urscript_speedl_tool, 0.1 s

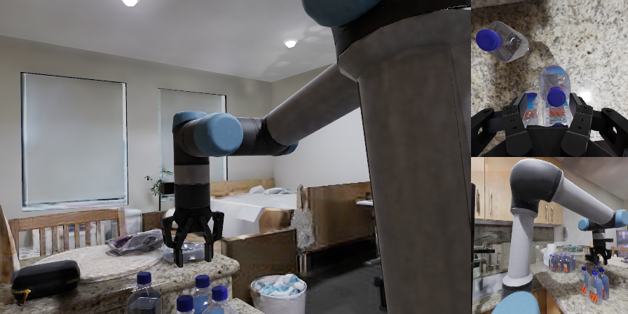R -93 200 674, 0 100 0, 88 0 48, 55. Camera 422, 0 -1 100, 100 3 0

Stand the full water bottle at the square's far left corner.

speedl(in_tool([0.081, -0.170, 0.002, 0.00, 0.02, 0.93]), a=5)
rq_move(91)
